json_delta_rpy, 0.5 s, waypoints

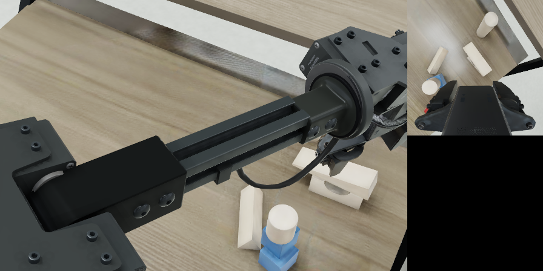R 378 -123 151, 26 10 -96, 81 -56 16, 56. Camera 33 -166 573, 52 33 -79, 53 -85 0

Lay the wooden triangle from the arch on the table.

{"arm": {"position": {"x": 48.2, "y": 12.5, "z": -55.5}, "rotation": {"roll": -6.0, "pitch": 12.3, "yaw": 29.0}}}
